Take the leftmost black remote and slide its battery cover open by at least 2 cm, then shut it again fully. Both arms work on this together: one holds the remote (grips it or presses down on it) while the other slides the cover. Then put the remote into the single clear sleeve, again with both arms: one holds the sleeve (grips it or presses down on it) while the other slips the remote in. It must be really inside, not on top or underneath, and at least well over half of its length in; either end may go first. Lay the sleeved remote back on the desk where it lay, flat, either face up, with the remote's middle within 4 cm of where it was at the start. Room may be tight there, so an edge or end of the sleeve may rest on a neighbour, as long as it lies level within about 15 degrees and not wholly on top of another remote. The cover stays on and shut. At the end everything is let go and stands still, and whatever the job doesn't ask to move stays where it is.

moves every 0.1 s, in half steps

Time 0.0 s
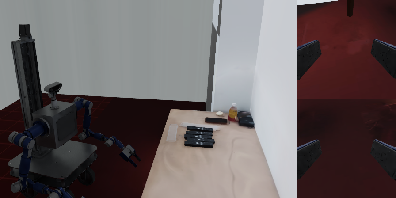C520 R417853617572565475465503406086e293806659 L482855799571566475465502406086e361806848 E500512

R505498502e504500500
R524486506504500499500e521500499 L498502507
R544476516509500497500e537498497 L498504507
R565464525511500494500e554496495 L500502504
R583450535512498493500e570492493 L500502504
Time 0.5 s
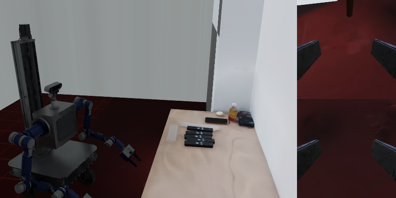C520 R425849621573564479466508406086e299806658 L482855798571566475465501406086e361806847 E500512

R598434545515498494500e586486491 L500502504
R610416555517496494500e599478491
R615398564516492492500e607468490
R618380571516492492500e614456490
R617364578513492495500e621442492
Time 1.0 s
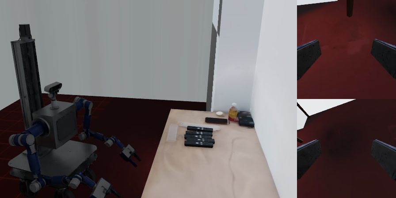C520 R456824640577563494472525407086e328796655 L482855799571566475465502406086e361806847 E500512

R609350586509490497500e621428493
R597338588507488495500e616416495
R584326588503488497500e612402497
R569316588499490498500e605390502
R550314584495492498500e594380506
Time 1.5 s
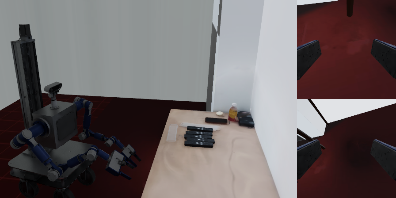C520 R477786662578562503481529406086e355775654 L482855799571566475465502406086e361806847 E500512

R532314575490496497500e580374509
R515324569489500498500e567370514
R498328558486504497500e551368517
R486336548482506498500e539368520
R477344541482508496500e526372524
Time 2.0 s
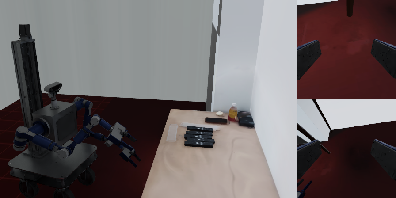C520 R480742679579562495481517403086e371741658 L482855799571566475465502406086e361806847 E500512

R468354533483512494500e514382527
R462364525483514494500e504390528
R459378517485514493500e497402527
R458392513486514490500e492414524
R461410510488514492500e489430521
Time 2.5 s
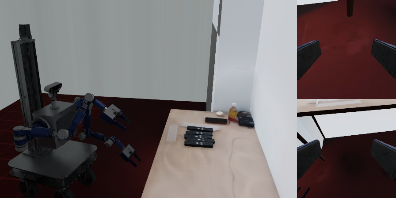C520 R469706684580554474468502405086e372713665 L482855799571566475465502406086e361806847 E500512

R467428508491512493500e489442521
R475446507493508494500e490460514
R484466504497504497500e493476509
R492486503e498490505
R497494503
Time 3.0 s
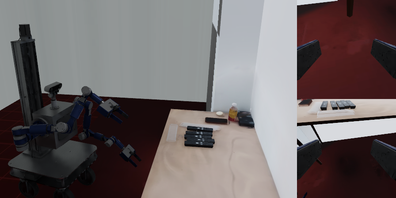C520 R465697685580550467463499407086e371705667 L482855799571566475465502406086e361806847 E500512

R497496503
R497496503
R497496503
R497496503
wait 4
L505494496e504500499
L519480487496500500500e517500489
L537458473489500500500e535500479
L554432456483500500500e554496467
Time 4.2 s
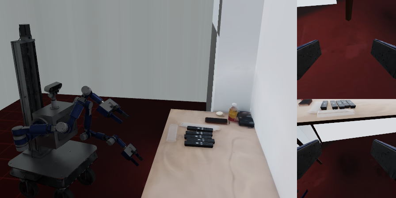C520 R465697685580550467463499407086e371705668 L487849795570565472465497406086e367805844 E500512

L564408438479502501500e569492457
L568382419475506501500e581484449
L566354403470512498500e590476443
L560328390466518495500e596464441
L547298378466526494500e600452437
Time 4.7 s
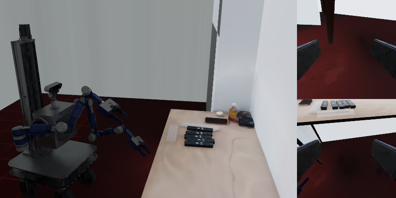C520 R465697685580550467463499407086e371705668 L503811770566554448454473415086e389798830 E500512

L524270369466534489500e602438435
L497248371466540483500e595428435
L471236381468544478500e588418438
L440234394471548474500e581410442
L411236409476550469500e572404448
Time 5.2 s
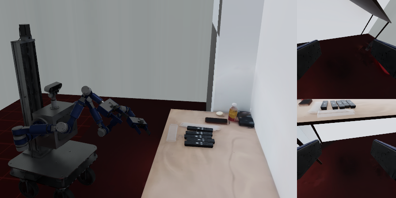C520 R465697685580550467463499407086e371705668 L495744739543524413420466451086e412778814 E500512

L389252430479550465500e559402452
L378280452482546464500e546406457
L373308468486542462500e536412465
L376342482489538466500e528422471
L394380495491530471500e520436478
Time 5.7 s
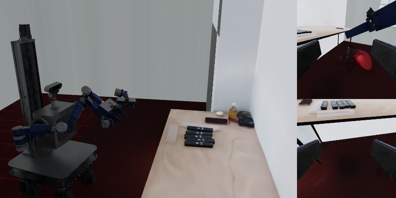C520 R465697685580550467463499407086e371705668 L466696729512504401401489488086e423756805 E500512

L421418499494522477500e512454485
L453454500497512486500e505472492
L483482500e503490497
hold
hold
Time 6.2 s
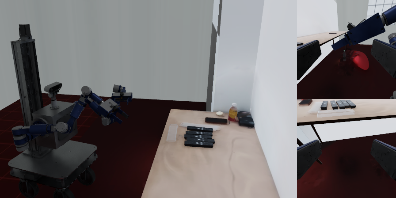C520 R465697685580550467463499407086e371705667 L454684729502500400400500498086e425749802 E500512

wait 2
B505500501
B510501502
B515501503
B518501503
B518502504
B518502504
